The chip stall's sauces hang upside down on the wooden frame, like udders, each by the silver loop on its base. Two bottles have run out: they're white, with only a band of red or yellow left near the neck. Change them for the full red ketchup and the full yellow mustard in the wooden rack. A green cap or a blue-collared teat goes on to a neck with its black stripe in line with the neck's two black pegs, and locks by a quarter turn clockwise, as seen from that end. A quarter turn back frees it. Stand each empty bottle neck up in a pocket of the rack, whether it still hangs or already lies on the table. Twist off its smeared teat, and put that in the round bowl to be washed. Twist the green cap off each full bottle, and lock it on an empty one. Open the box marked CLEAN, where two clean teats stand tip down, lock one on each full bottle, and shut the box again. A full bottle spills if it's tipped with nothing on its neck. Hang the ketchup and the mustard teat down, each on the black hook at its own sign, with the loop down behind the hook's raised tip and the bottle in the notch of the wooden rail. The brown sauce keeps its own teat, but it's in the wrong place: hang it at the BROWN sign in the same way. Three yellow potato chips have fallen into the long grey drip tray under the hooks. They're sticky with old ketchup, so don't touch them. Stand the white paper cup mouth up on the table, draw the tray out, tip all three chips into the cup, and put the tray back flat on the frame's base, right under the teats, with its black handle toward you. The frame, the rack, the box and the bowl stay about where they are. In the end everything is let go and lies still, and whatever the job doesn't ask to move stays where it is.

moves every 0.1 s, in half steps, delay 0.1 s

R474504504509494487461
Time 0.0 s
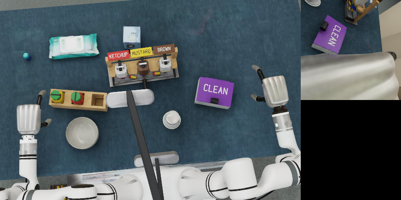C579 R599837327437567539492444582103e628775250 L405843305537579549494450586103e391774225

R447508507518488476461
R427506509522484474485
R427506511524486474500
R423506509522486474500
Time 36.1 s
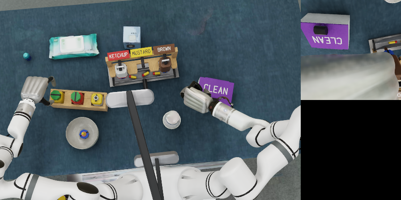C579 R550852322513593535402507519058e616759276 L408851321542591496509500600054e395752244

R539510486482508494500 L504498502
R540516480474510498500
R539514486480508496500
R533512491482508496500
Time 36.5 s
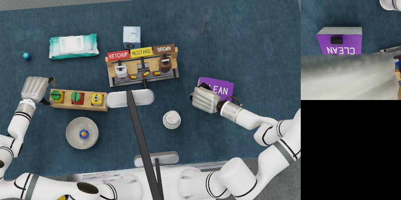C579 R557854319517596521403511524058e616752275 L408851321542591496509500600054e395752244

R527514490480508496500
R525512494484506495500
R521512492486506497500
R514508495492502497500
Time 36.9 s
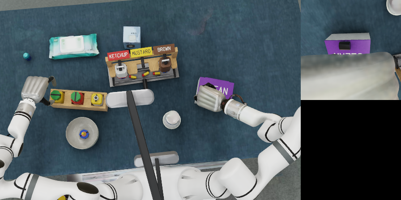C579 R562856317518598508405515528058e614748276 L409851321542591496509500600054e395752244

R510508497492502497500
R510510497488506499500
R512512499486506497500
R512512499486506497500
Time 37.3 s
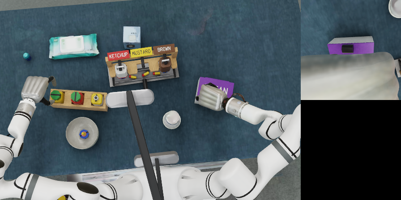C579 R563858316519598500406518529058e613747277 L409851321542591496509500600054e395752244

R510510497488506497500
R508508497492502497500
R506504499
R504502500
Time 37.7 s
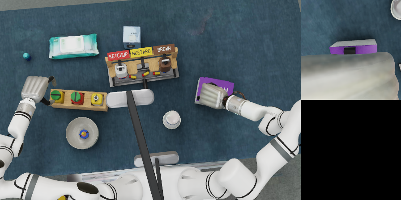C579 R564859316520598494407521530058e611746278 L409851321542591496509500600054e395753245

hold
hold
R508524499 L500526500
R512546497 L500550500
R511548491 L502552496
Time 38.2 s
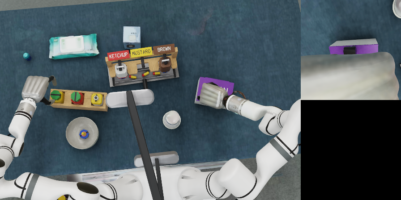C579 R566863316520598494407521530058e611749279 L409856322542591497510499600054e395756245

R507536493 L500538496
R504520496 L498522498
R504512496 L498514496
R502506498500500500460 L498506498500498500460
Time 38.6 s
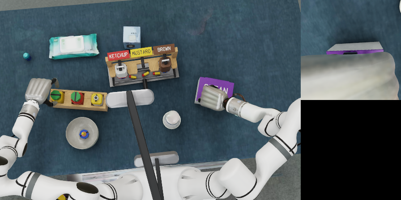C579 R566868316520598494407521530058e612754280 L409860321542591496509500600054e394761246

R502504498500500500460 L498504498500498500460
R502502498500500500485 L498502498498498500466
R500502498500500500489 L500502498498500500470
R500502500500500500489 L498502498500500500470
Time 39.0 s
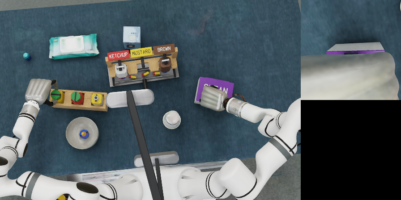C579 R566868316520598494407521530031e612754280 L409861321542591497508500600035e394761246

R500502498500500500489 L498502498500500500470
R502486504498500500490 L498502498500484500490
R503470510494500499490 L498502498500468500490
R504460518494500499490 L498502496499456494490
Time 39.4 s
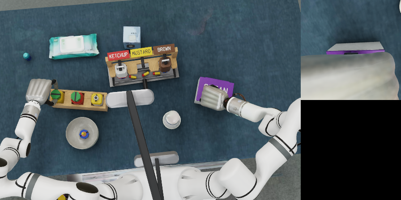C579 R567866316519598491407521530031e611752280 L409861321540592502499499600035e394762245

R506458523494498499490 L500502496499456494490
R509458529494498501490 L500502498498456496490
R509460535494498499490 L500502500498456496490
R510464541494498499490 L500502500500458496490
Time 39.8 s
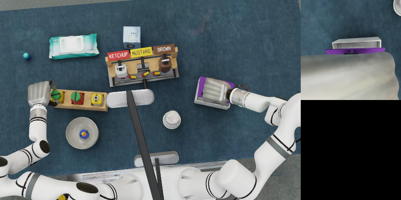C579 R567858321517597485407521530031e606744282 L409861321540591513469500595035e395764247

R512466547494498499490 L500502498500460498490
R513470555494496499490 L500500498500460500490
R515474562494496499490 L502500500500458500490
R513486559494498499490 L502502500500458498490
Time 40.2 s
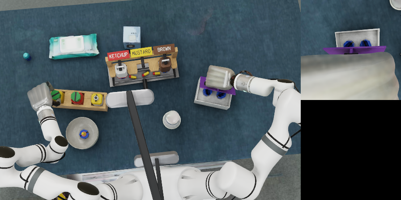C579 R570851331516596478407522528031e600742286 L409861321534591524443499582035e398769255

R511494555492498499490 L502502500500460498490
R509500551492498499490 L502502498500462500490
R510506547494496499490 L502500500500460500490
R508510541494496499490 L502500500500460500490
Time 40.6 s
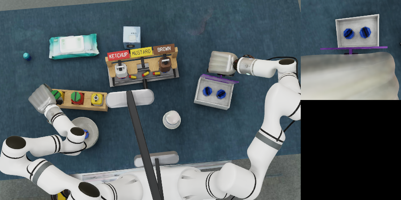C579 R572850342515595473406523527031e596748291 L409861321526590533422500563035e404777263

R509512537494498499490 L502502500500462500490
R507514533 L504502498500460500490
R507514529496498502490 L504500498500460500490
R505510514 L504502500500460498490
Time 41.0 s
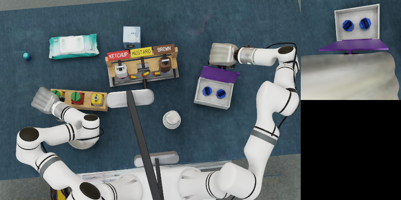C579 R573852349515594469406523525031e593758295 L409861321516591540408499538035e412784270

R503506506 L502502500500460498490
L504502498500462500490
L504500500500462500490
L504492500500478500490e530488525
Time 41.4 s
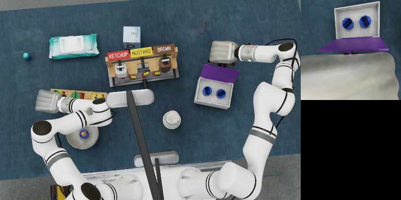C579 R573853350515594469406523524031e593762296 L409861321504590543401500510034e420787275

L504482500500494500490e509474517
L498464500
L498450500
L525456510495502493490
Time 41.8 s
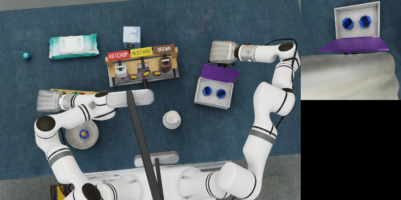C579 R573853350515594469406523524031e593762296 L409855321503590542400500508034e423783279

L553470517489506485490e518452524
L543484516493504487490e518460520
L543492510496502496490
L560500505496502496490
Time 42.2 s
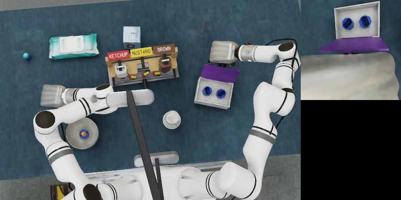C579 R573853350515594469406523524031e593762296 L418850323510592537401507510034e426777282

L564502506496502496490
L560500501e552490523
L567500496502498502490e564488524
L563502494
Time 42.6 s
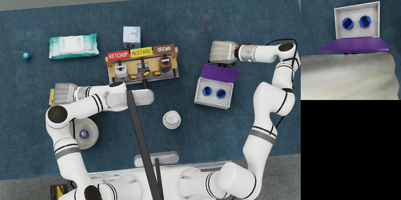C579 R573853350514594469406523524031e593762296 L432850324512592537401509510034e436777286

L553502489502500504490
L545500488503498506490
L543500486502498504490e553490511
L535500489502498504490e547480508
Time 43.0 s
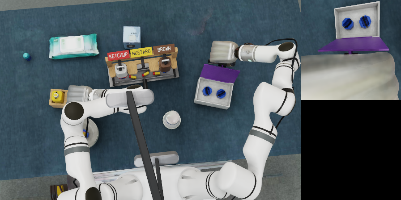C579 R573853350514594469406523524031e593762296 L442851321508592539401506509034e446777288

L518498496
L515502493502500502490
L513502493504498504490
L515502491e534482503
